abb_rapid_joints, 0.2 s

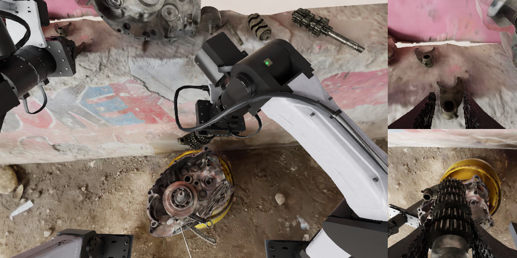R joints 41 109 120 -87 -12 35, 273 -13 257, 4 33 -94, 13 -94 -32, 43. L joints -2 77 89 -38 -4 -2, 405 299 391, 90 3 -44, 4 -100 1, 33. Camera 57 3 705, 44 3 -90, 3 -100 -2
T_ROB_R: MoveAbsJ [40.8,108.9,120.4,-86.7,-12.1,34.9], vmax, fine, tool0;
T_ROB_R: g_MoveTo 42.8;
T_ROB_L: MoveAbsJ [-2.1,76.8,88.8,-38.1,-4.1,-2.5], vmax, fine, tool0;
T_ROB_L: g_MoveTo 33.1;

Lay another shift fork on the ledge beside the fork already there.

T_ROB_R: g_MoveTo 0.0;
T_ROB_L: MoveAbsJ [-2.2,78.5,87.0,-34.4,-7.1,-3.6], vmax, fine, tool0;
T_ROB_L: g_MoveTo 34.3;
